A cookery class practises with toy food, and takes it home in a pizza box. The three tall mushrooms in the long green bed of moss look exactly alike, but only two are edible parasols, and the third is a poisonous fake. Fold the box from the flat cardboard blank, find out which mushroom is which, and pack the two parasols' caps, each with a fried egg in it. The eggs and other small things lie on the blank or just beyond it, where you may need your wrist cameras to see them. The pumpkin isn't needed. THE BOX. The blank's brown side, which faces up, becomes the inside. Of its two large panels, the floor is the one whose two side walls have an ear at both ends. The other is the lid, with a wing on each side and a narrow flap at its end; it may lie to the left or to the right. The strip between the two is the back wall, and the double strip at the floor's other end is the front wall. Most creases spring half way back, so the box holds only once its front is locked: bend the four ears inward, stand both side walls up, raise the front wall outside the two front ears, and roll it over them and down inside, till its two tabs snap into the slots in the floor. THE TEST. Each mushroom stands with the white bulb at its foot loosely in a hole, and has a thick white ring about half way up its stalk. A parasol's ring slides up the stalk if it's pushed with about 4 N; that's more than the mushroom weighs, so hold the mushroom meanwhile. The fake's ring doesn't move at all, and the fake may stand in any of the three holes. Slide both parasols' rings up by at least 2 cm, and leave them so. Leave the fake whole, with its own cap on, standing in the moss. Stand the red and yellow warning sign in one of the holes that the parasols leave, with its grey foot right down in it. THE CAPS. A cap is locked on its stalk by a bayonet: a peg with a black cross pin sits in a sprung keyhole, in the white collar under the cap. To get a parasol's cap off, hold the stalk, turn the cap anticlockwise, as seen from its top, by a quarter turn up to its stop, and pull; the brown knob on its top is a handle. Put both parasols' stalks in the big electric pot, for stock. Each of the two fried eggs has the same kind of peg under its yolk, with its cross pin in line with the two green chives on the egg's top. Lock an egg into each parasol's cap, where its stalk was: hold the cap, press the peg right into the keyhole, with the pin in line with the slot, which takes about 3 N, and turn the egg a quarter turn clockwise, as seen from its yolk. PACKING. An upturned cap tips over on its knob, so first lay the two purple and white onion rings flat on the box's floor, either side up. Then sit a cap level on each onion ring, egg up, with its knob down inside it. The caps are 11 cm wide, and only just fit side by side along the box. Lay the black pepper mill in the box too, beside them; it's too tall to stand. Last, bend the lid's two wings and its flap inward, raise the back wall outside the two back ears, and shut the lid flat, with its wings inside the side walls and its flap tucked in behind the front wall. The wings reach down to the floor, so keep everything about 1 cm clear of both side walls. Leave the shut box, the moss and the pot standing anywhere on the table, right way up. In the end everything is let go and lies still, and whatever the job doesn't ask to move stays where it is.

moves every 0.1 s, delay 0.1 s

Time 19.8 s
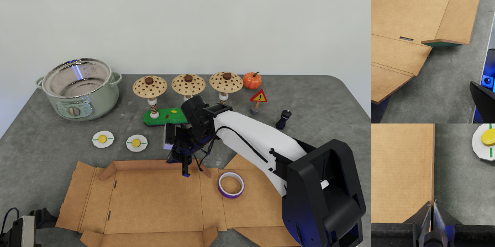C549 R485634331441581498499502600002 L433639279564571531534510406088

R502506501 L529501504500493499500
R502506500 L521499507500487499500
R502507500 L514498510499481499500
R502507500 L509496513498479498500
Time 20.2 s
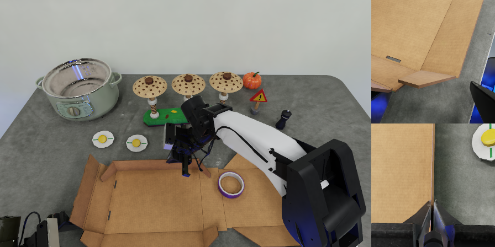C549 R485634331441581498499502600002 L443640279560571536545507411088

R502507500 L507495516498479497500
R502506501 L504491524497483495500
R502507501 L503488532495486493500
R502507500 L503484538497492494500
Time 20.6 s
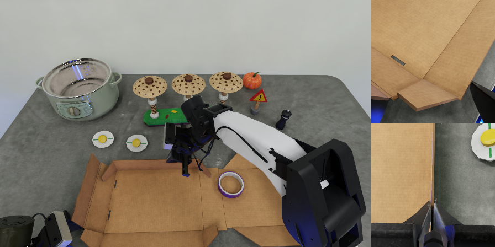C549 R485634332441581499500500600002 L445640283556573538561495421088

R503506497 L504480542501497495500
R503506495 L508480539506502497500
R503507495498499498498 L511482534508505499500
R503507495498499498498 L517483527512508502500
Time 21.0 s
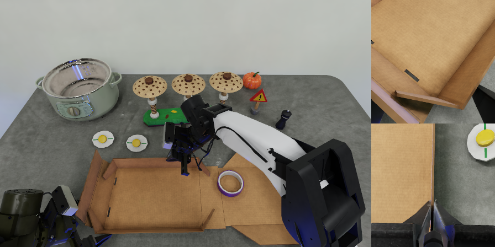C549 R485634333441581501500499600002 L446637292557574535563488423088

R503507494498499498498 L522481525516511503500
R502506493497499498498 L516484516515508501500
R502506492497499498498 L508488509512505498500
R502506492497499498498 L505490508510503497500
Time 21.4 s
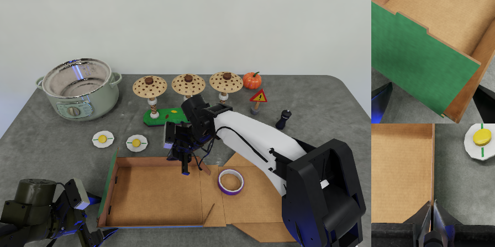C549 R485634334441581502501498600002 L449636295556575536557497418088

R502506492497499498498 L505490508508503497500
R502506492496499498498 L506490508507503497500
R502506492496499498498 L506490508506502497500
R502506492497499498498 L506490508506502497500
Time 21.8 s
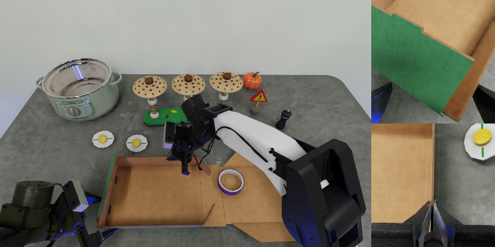C549 R485634334441581502500498600002 L449636295556574537556498417089

R502506492497499499498 L506490508506502497500
R502506492497499499498 L506490508506502497500
R501506492496499498498 L506490508506502497500
R502506493496499498498 L506490508506502497500
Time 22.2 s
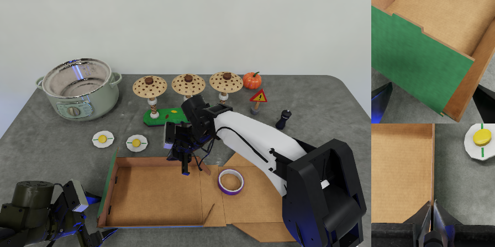C549 R485634334441581502500498600002 L449636295556574537556498417089

R502506492496499498498 L506491508506502497500
R502506492497499499498 L505492507505502497500
R501506491496499499498 L505493505504502498500
R501506491496499499498 L505493504504502498500
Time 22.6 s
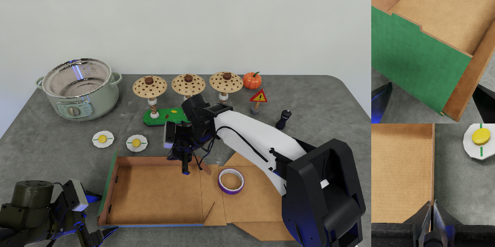C549 R485634334441581503501497600002 L450636296557573538556500417089

R501506491496499499498 L504493504503502498500
R501506491496499499498 L504493504503502498500
R501506491496499499498 L504494503503502498500
R501506491496499499498 L505494503503502498500
R501506491496499499498 L504494504503502498500
R501506491496499499498 L504494503503502498500
R501506491496499499498 L504494503503502498500
R501506491496499499498 L504494503503502498500
R501506491496499499498 L504495503503502498500
R501506491496499499498 L504495503502502498500
R501506491496499499498 L504495503502502498500
R501506491496499499498 L504495503502502498500
R500506491496499499498 L502493502510501503494
R500506491496499499498 L500491502517501508494
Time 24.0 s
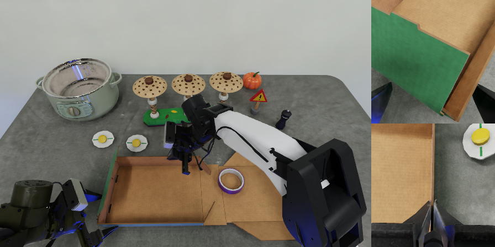C549 R485634334441581503500497600002 L450635296556572541556503417088

R501506491496499499498 L500490501520500515495
R501506491496499498498 L501490501520498519500
R501506491495500498498 L502490501519498520500
R501506492495500498498 L502489502518499519500
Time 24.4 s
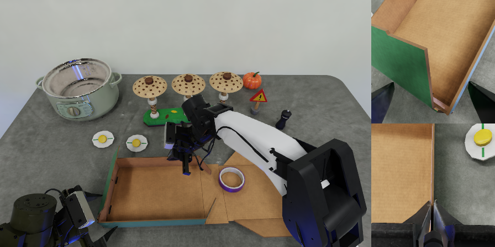C549 R486634333441581502499497600002 L450632295539571558551535422084

R501506492496500498498 L503489503514499517500
R501506492496500499498 L503489504511500516500
R500506492496501499498 L502494505501498516500
R500506492495501499498 L498501505492495517500
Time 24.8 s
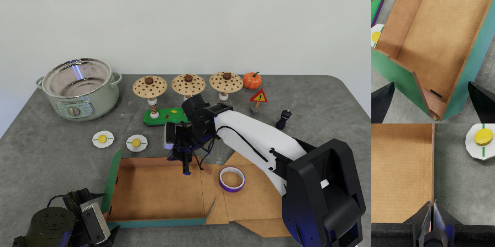C549 R486634334442581502499497600002 L453629295529569566541553426084

R501506491495500499498 L494508503484494513500
R501506491495500499498 L491512501480494509500
R500506492496500499498 L491513499477495507500
R500506492496500499498 L490513499477495506500
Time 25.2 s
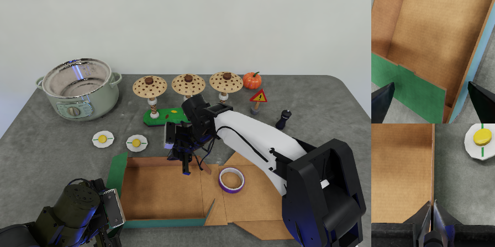C549 R486634334442581502499497600002 L455630297520586547535539415083

R500506491495500499498 L487508494476501505500
R501506491495500499498 L484504489475508504500
R501506491495500499498 L481503484476515506500
R500506491496500499498 L478504482476519507500
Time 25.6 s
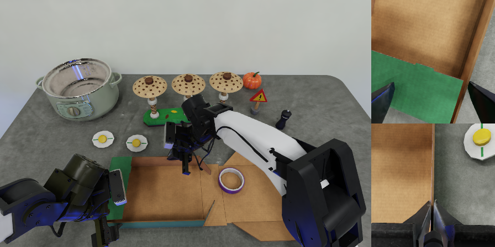C549 R485634334442581502500497600002 L455630298524594524529517406083

R501506491496499499498 L476504479476523509500
R501506491496499499498 L475504477475526509500
R501506491495499499498 L476504477478528511500
R501506491495499499498 L476504478482529512500
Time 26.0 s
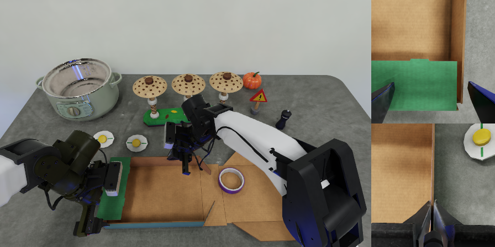C549 R485634334441581503500497600002 L451629297523597495495496400083

R501506491496500499498 L475504479484532514500
R501506491496500499498 L474504480485535516500
R501506491496499499498 L474505481489535516500
R501506491495499498498 L475506482491535516500
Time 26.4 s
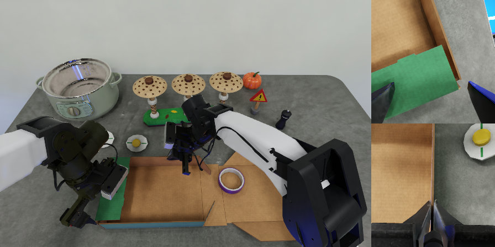C549 R485634334441581503500496600002 L448628297508598483457488410083

R501506491495500498498 L476507485494536515495
R501506491496500498498 L477508487496538514495
R501506491496500499498 L479509488497536510490
R501506491496499498498 L481509489497535508492
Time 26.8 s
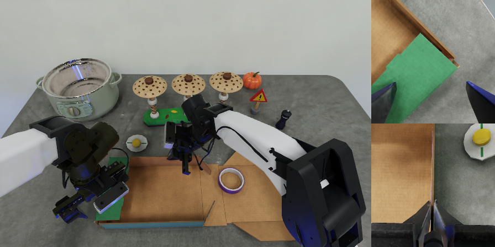C549 R485634334441581502500497600002 L446628299495599490428489432077

R501506491496499498498 L483511490498535504486
R501506491496499498498 L485512491499536501490
R501506491496500499498 L486511491498531501489
R501506491496500499498 L485511490496526503493
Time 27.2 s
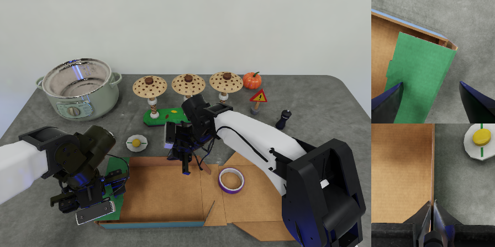C549 R485634334441581502500497600002 L446629302499600504404500472060

R501506491496499498498 L484511487494515506500
R501506491495499498498 L483510484493506508500
R501506491495500498498 L482510483492501509500
R501506491496500499498 L482510483492500509500
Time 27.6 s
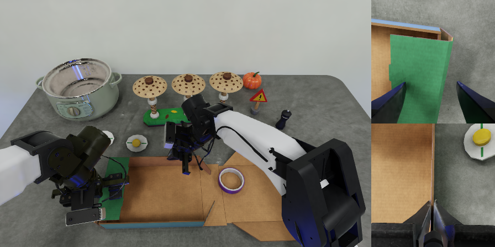C549 R485634334441581502500497600002 L447629303502600507401503485057

R501506491496500499498 L482509483492500509500
R501506491496499498498 L482509483492499509500
R501506491496499498498 L482509483492499509500
R501506491496499498498 L482509483492499509500
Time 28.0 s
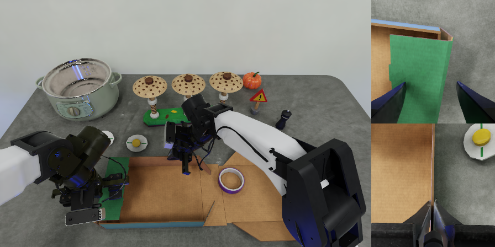C549 R485634334441581502500497600002 L447629303502600507401503485057

R501506491496499498498 L482509483492499509500
R501506491496499498498 L482509483492499509500
R501506491496499498498 L482509483492499509500
R501506491496499498498 L483508483492499509500
R502506492496500498498 L486504487494499507500
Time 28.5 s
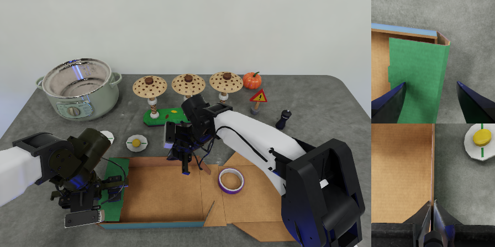C549 R485634334441581502500498600002 L445631301500600503401500485057

R503506493497500498498 L491500494497500504500
R503506493497500498498 L492500494498500504500
R503506493497500498498 L492500494498500504500
R503506493497500498498 L492500494498500504500
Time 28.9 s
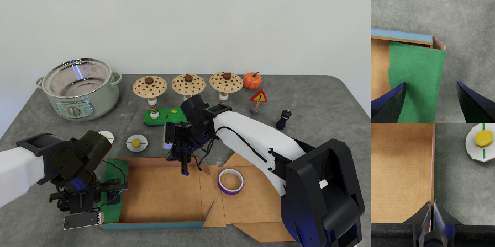C549 R485634333441581502500498600002 L444632300498600502401499485057

R503506494497500498498 L492500494498499504500
R503506494497500498498 L492500494498500504500
R503506493497500498498 L492500495498499504500
R503506493497500498498 L492500495498499504500
R503506493496500498498 L492500495498499504500
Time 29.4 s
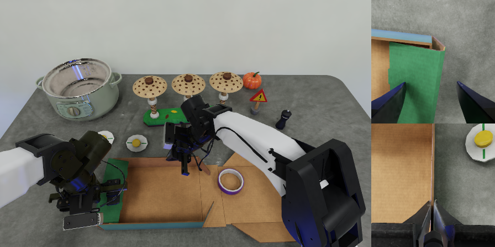C549 R485634333441581502500498600002 L444632300498600502401499485057

R504506493496500498498 L492500495498499504500
R503506493496500498498 L492500495498499504500
R504506494497500498498 L493500495498500504500
R504506494497500497498 L494500496498500503500
R504506494497500497498 L495500497498500503500
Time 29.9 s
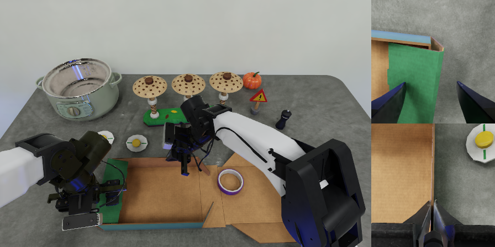C549 R484634333441580501500498600002 L444632300497600501401497485057

R504506494497500498498 L496501497
R505506494497500498498 L496501498
R505505495497500498498 L496501498
R505506495497500497498 L496501498
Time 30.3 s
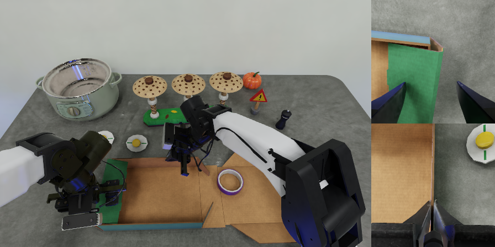C549 R484634333440580501500498600002 L443632299496600500401496485057

R505506495497500497498 L496501498
R505506494497500498498 L497501498
R505506495497500498498 L497501498
R505505495497500498498 L497501498
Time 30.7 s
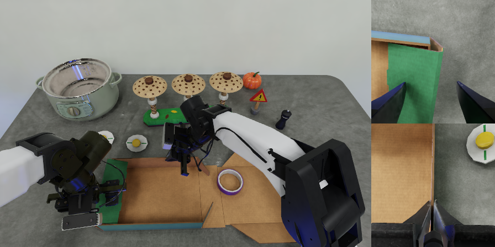C549 R484634333440580501499498600002 L443632299496600500401496485057

R505505495497500497498 L496501498
R505506495497500497498 L496501498
R505506495497500497498 L497501498
R505505494497500497498 L500502505500502500500
R505505493497500497498 L504504512500504499500
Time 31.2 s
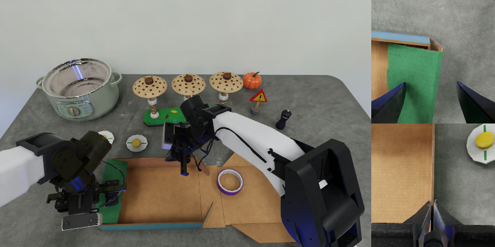C549 R484634333440580501499498600002 L443632299496600500401496485057

R505505493497500497498 L507504518501505498495
R505504492497500497498 L511506524503505496495
R505505492497500497498 L512511522505506495481
R505505491497500497498 L513513519506506495483
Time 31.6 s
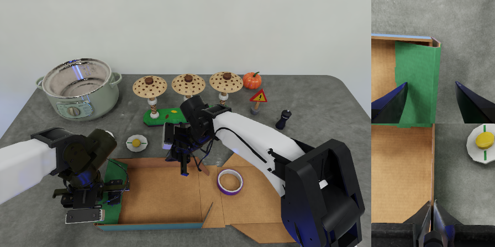C549 R484634333440580501500498600002 L445635301496600494400496493046

R505505491497500497498 L509513516507505495465
R506505490497500497498 L504514514506505496472
R506505491497499497498 L503507512506503497474
R506505492497499497498 L504501513505501497486
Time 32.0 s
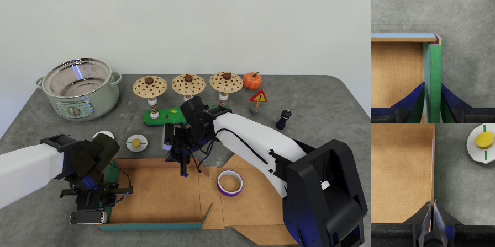C549 R484634332440580502501498600002 L445640302497600496400497499010

R506505492497499497498 L506500512505500497491
R505504492497499497498 L507500512505500496493
R505505492497499497498 L507500512505500496493
R506505492497499497498 L507500512505500496493
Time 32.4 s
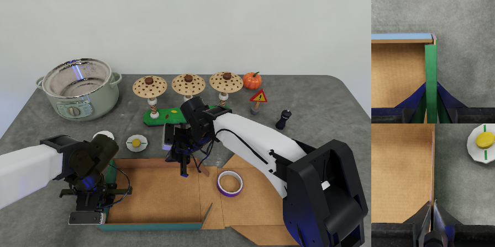C549 R484634332440580502501498600002 L445640302497600496400497499008

R506505492497499497540 L507500512505500497493
R505505492497499497540 L507500512505500497493
R503500494497499499529 L506500510504500497493
R499492500500499502509 L506500511504500497493
R500493500 L506500510504500497493
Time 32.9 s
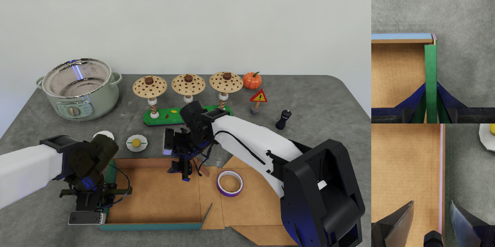C549 R486638330444583499500501600041 L445640302497600496400497499008

R500494499 L506500510504500497493
R500494499 L506500511504500497493
R500494499 L506500510504500497493
R500493499 L506500510504500497493
R500493499 L506500510504500497493
R500494500 L506500510504500497493
R500494500 L506500510504500497493
R500494500 L506500510504500497493
R500494499 L506500510504500497493
R499494499 L506500510504500497493
R499495499 L506500510504500497493
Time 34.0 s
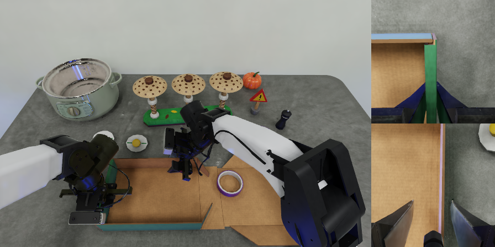C549 R486638330444583498499502600041 L445640302497600496400497499008

R499495499 L506500510504500497493
R499495499 L506500510504500497493
R499494500 L506500510504500497493
R499494500 L506500510504500497493
R499495499 L506500510504500497493
R499496499 L506500510504500497493
R499495499 L505500510504500497493
R499495500 L505500510504500497493
R499495500 L506500510504500497493
R499495500 L506500510504500497527
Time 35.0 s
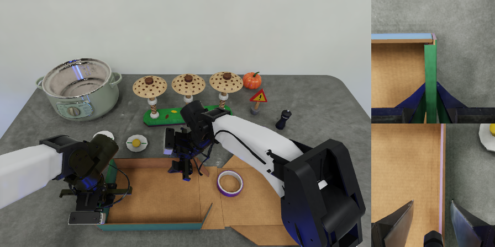C549 R486638330444583498499502600041 L445640302497600496400497499008

R499495499 L505500510504500497527
R499495499 L506498508503500497520
R500496500 L507496503502501497500
R500496500 L508496503502501496500
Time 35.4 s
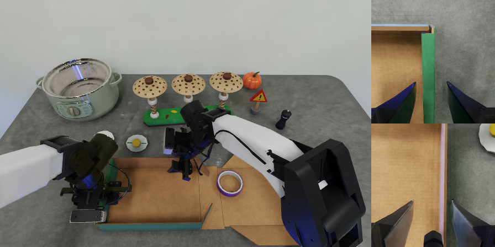C549 R486637330444583498499502600041 L444641304496600499400496498034

R500496500 L508496503501501496500
R500496500 L509495503501501496500
R503480500 L509476503501500496500
R506464500 L508458503501500496500
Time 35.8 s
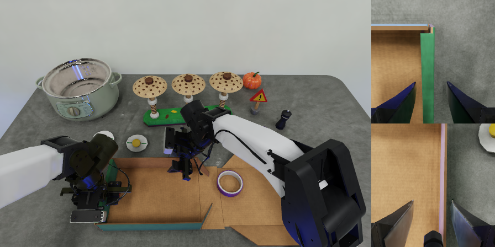C549 R486636330444583498499502600041 L444640305496600499400496498034

R511461502501504501500 L507449501501498495500
R515468502502508500500 L506450498499496494500
R524486507503517501500 L504463497497488488500
R530496513506525501500 L503475497496481483500
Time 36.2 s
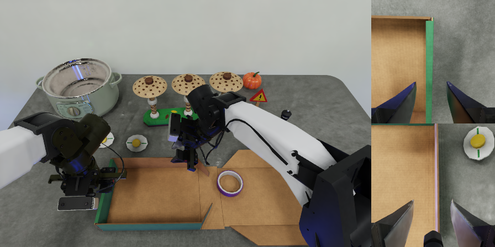C549 R492623330442581505508499600041 L444623306500600500400500492034

R535500521509531502500 L502483499495475480500
R534498525511534503500 L504484502495472478500
R536497526512535504500 L505484502495471477505
R536496526512535504500 L505484502496471476505
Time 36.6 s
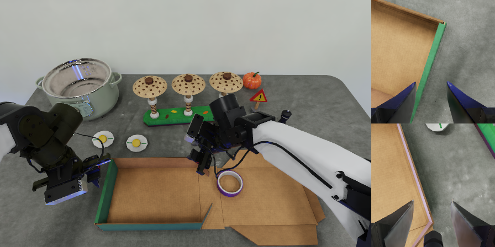C549 R503625335447579531541492591041 L441620306519598496409516462035

R537495526511535504500 L505483503497471476500
R537495525511535504500 L505482506497471476500
R539495524512535504505 L505481506497471477500
R540495524512535503505 L504481507497471477500
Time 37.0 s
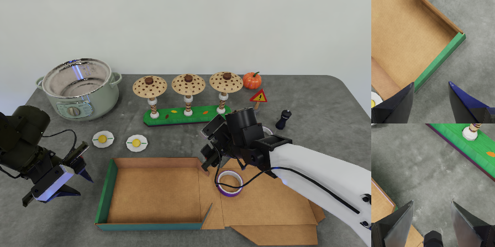C549 R518626343467571562578483561043 L438616306544590503439532427038

R540494524512535504500 L504480507497471477500
R541493522512535504500 L503480508498471476500
R541494521512535504500 L503479508498471476506
R542495521512536504500 L502478509498471477506
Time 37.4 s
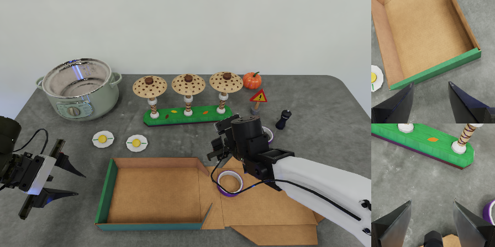C549 R532625350494562578596481522045 L436613305560578517480535409040

R543497519512536504500 L502477510499471477505
R543496518512536503500 L501476510499471477500
R543496517512535503500 L500476510499471477500
R544496516512535503500 L499476509499472477500
